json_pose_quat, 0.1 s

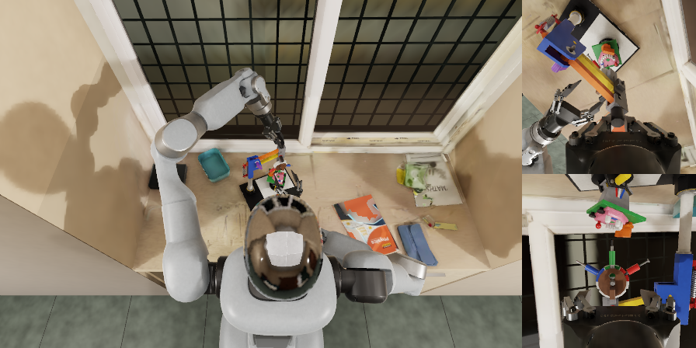R 494 -48 209, 95 32 1, -32 95 4, 76. L 559 -36 336, -19 -42 -89, 90 -43 1, 20. Camera -151 26 1309, 50 2 -86, 0 -100 -2
{"right": {"position": [0.494, -0.048, 0.209], "rotation": [0.700, -0.100, 0.695, 0.132], "gripper": 0.076}, "left": {"position": [0.559, -0.036, 0.336], "rotation": [0.131, 0.823, 0.518, -0.195], "gripper": 0.020}}

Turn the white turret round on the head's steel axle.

{"right": {"position": [0.516, -0.044, 0.202], "rotation": [0.706, -0.108, 0.687, 0.132]}, "left": {"rotation": [0.131, 0.822, 0.518, -0.195], "gripper": 0.000}}
